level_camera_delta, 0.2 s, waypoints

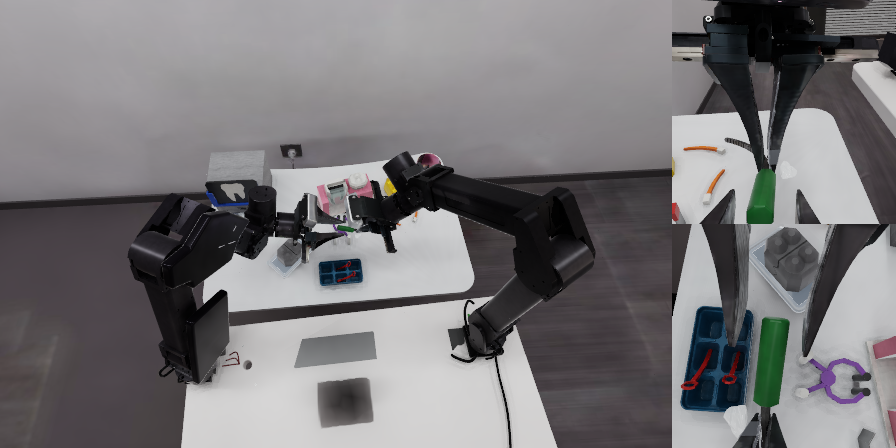R 46 774 387, -63 78 -4, -16 -8 98, 4. L -7 760 382, 99 17 2, 2 3 -100, 28. Camera 931, -1 89 46, 100 2 0

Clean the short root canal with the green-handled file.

R500500500500500500496 L506501502501498500501
